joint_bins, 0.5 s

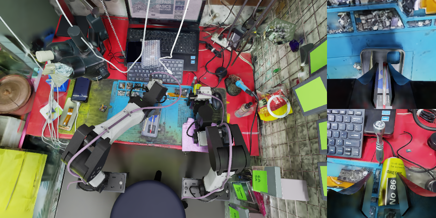R joints 10 112 28 74 4 0, 434 -164 43, 98 11 -17, 11 -99 1, 40. L joints -32 106 67 -26 -10 -26, 342 30 23, 45 -8 -89, -8 -100 4, 15. Camera 79 -26 885, 29 1 -96, 7 -100 1

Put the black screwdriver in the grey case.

128 128 129 128 129 129 119 128 128 128 128 128 128 42
